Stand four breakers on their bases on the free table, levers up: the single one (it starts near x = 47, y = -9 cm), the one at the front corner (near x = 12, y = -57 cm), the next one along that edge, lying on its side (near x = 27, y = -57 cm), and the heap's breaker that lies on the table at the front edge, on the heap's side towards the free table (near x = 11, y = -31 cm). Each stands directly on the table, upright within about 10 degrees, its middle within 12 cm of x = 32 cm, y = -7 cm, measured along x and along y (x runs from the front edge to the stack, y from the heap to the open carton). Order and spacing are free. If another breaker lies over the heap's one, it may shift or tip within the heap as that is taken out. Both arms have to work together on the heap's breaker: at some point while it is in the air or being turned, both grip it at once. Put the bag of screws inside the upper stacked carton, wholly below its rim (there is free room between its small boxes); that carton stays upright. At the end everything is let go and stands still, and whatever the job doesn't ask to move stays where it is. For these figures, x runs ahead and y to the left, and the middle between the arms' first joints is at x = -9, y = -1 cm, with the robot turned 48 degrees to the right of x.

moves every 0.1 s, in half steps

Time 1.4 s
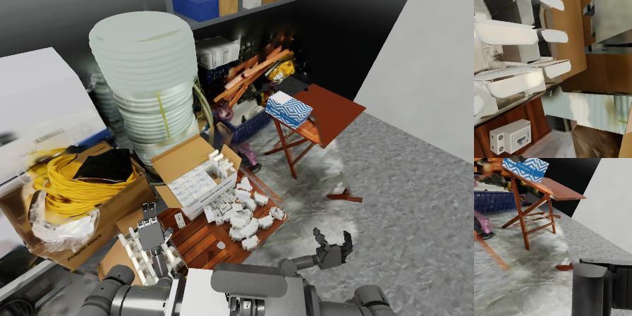C550 R622762343506538592406470518124e596760252 L408760357501583555426463557129e374752257

L510458497503516512495
L520418495505530522495
L538430501506544534492e423446491
L557454506507552544489e422438505
L565488508505552548500
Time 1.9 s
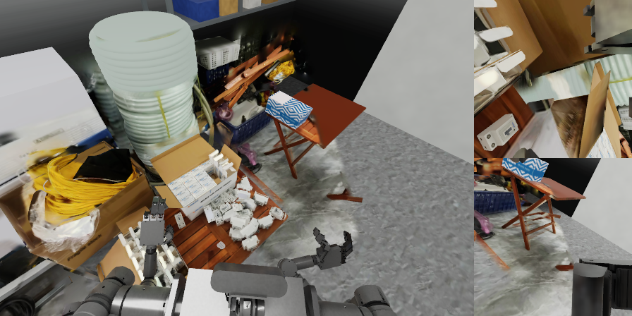C550 R622762343506538592406470518124e596760252 L417745358498580560463444574108e358740259

L569510511503552548500
L571528513499550548500
L569538515497550550500e458442565
L569546517493550551500e468444564
L567552517492548553500
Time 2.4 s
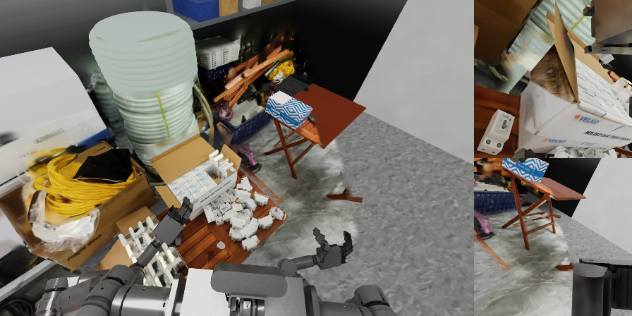C550 R622762343506538592406470518124e596760252 L436754362490579561527444578109e346724277

L563556516488546553500
L559560514484544553500
L551560515479542552500
L547560515477542550500
L543554513475542550500e535504576
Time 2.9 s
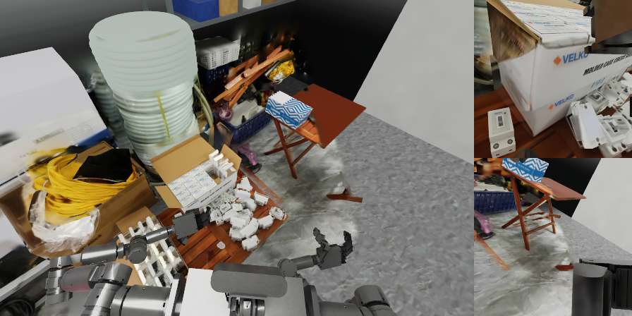C550 R622762343506538592406470518124e596760252 L449771365474581552576484563109e348717296

L541546513473542548500e552510589
L539536513473544546500
L544528501467546542500
L538528501469546544500
L534528500469546542500e633512595
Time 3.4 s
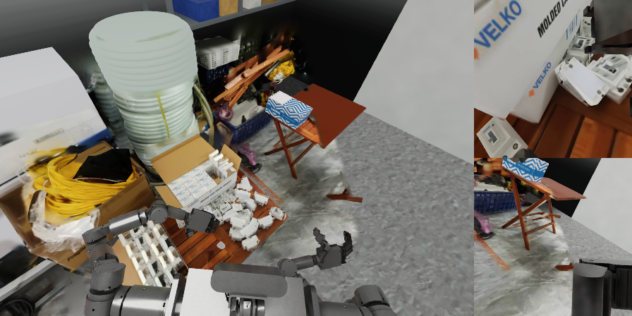C550 R622762343506538592406470518124e596760252 L457782367457579544590535526109e370716322

L536528496467546542500e656510586
L540530491465544542500
L540528491473540540500
L537528487478536536500
L527524486486528529500e649484506
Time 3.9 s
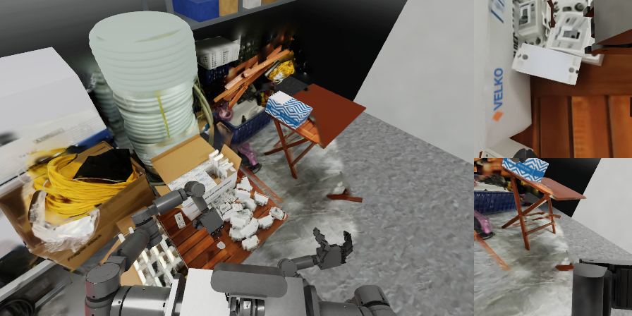C550 R622762343506538592406470518124e596760252 L464791366444572542573566483109e410712338

L521518485492520523500e618492492
L513512489497512510500
L508502493
L504500498
hold
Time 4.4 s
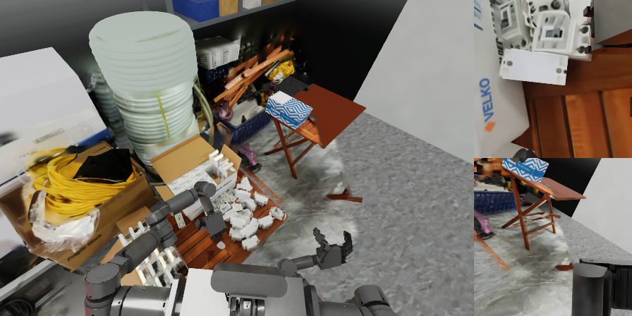C550 R622762343506538592406470518124e596760252 L466793364442569544566571476109e424711337

L504502498
L504502498
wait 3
L500502500
L500504500
L500506500
L500506500
L500504500e504512494
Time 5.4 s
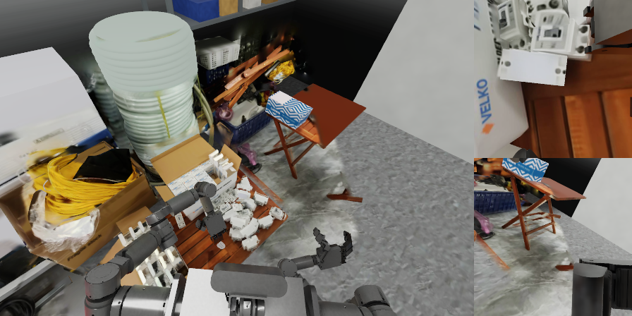C550 R622762343506538592406470518124e596760252 L466794365442569544566571476109e424711337

L500504500e504514494
L500506498
L500504500
L500504500
L500504500
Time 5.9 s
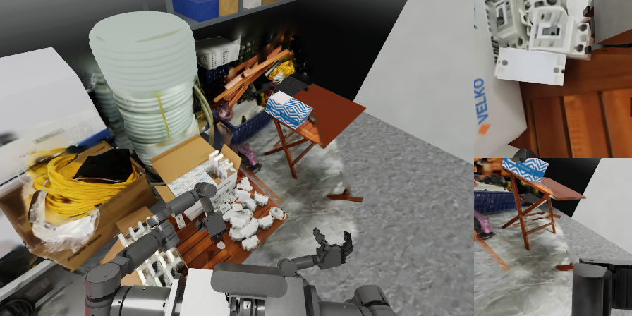C550 R622762343506538592406470518124e596760252 L466795364442569544566571476109e425713336

L500506500
L500500500
L500500500
hold
hold
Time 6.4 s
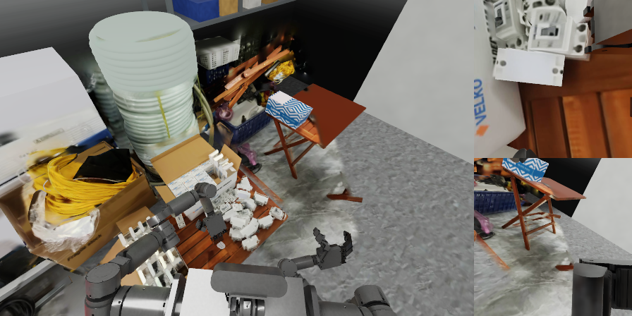C550 R622762343506538592406470518124e596760252 L466795364442569544567571476109e425714335

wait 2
L507500487
L514496475
L519500461500504500500
L523502450
L525502448500504500500
